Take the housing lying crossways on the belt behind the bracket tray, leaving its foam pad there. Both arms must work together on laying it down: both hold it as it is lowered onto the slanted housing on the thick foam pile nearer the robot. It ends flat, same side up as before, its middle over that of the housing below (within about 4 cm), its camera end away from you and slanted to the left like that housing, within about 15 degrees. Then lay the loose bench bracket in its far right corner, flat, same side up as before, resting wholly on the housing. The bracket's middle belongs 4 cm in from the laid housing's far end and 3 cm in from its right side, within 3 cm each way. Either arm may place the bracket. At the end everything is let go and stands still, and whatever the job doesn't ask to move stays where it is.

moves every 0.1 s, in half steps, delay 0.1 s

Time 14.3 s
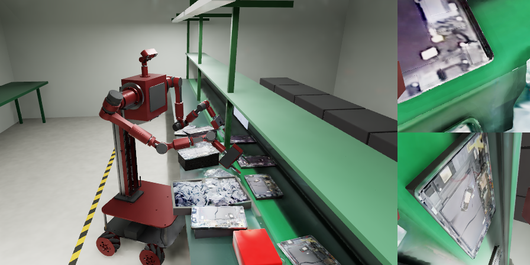C520 R572715660576558470554418479092e441677658 L552711809552583483468500405092e463702851

R507516497
R508514498
R507512500
R503506499
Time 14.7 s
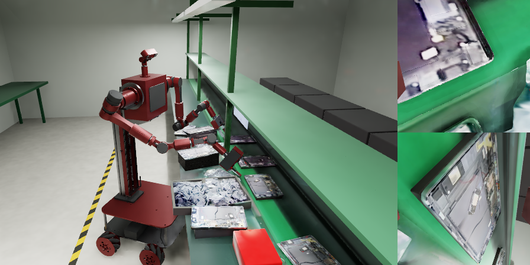C520 R573719660576558470554419478092e442676658 L552711809552583483468500405092e463702851

R504504498
R507506497
R509506496
R507506497
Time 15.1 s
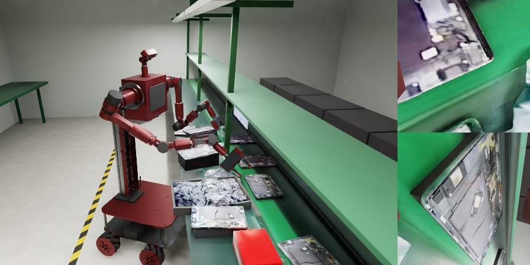C520 R575720659576558470554418478092e443675659 L552711809552583483468500405092e463702851

R507504497e503496514
R504504498e501498514
R504502500
R505502499
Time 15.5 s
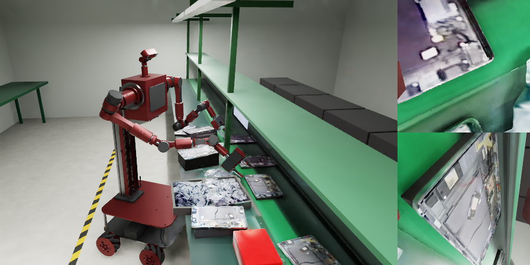C520 R576720659576558470553418479091e444674660 L552711809552583483468500405092e463702851

R505502499
R504502498
R504502498
R504502498
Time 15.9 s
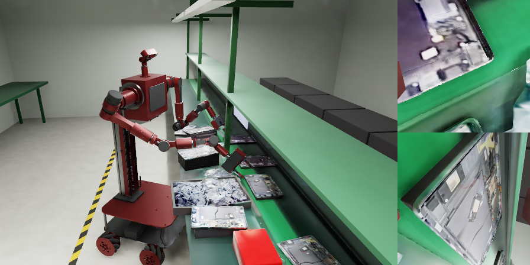C520 R577721658576558470554418479091e444673660 L552711809552583483468500405092e463702851

R503502499
R504500498
R505500499
R505500499
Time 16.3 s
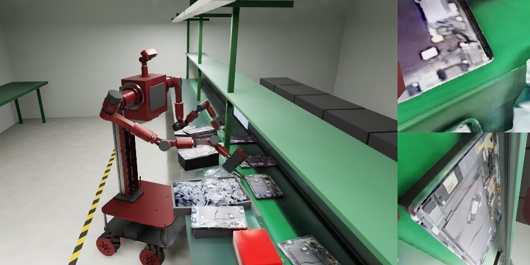C520 R578721658576558470554418479091e445672661 L552711809552583483468500405092e463702851

R505500499
R505502496e504494512
R504500498e502496513
hold
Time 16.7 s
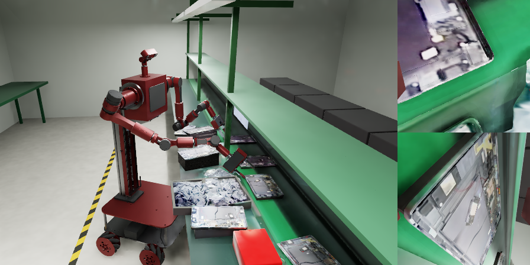C520 R579720658576557470553418478091e446671662 L552711809552583483468500405092e463702851

hold
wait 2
R504496498
R507490497
R504488498498502496500
